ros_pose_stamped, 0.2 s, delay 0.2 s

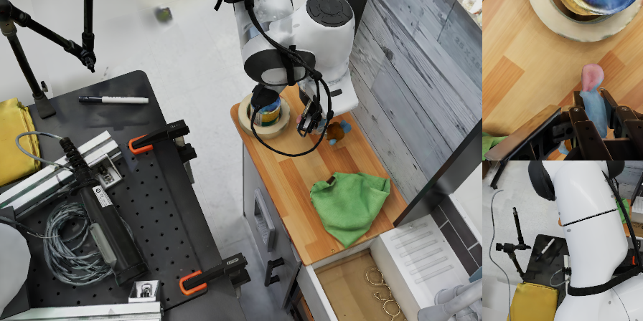R 625 141 51, 8 1 -100, 71 70 7, 25. Camera 297 -308 923, 16 43 -89, 94 -34 0
pose: {position: {x: 0.6251, y: 0.1414, z: 0.0508}, orientation: {x: 0.385, y: 0.922, z: 0.021, w: 0.036}}
gripper: {position: 0.0247}

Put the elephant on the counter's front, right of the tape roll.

pose: {position: {x: 0.5423, y: 0.0864, z: 0.0528}, orientation: {x: 0.464, y: 0.885, z: 0.013, w: 0.042}}
gripper: {position: 0.0001}
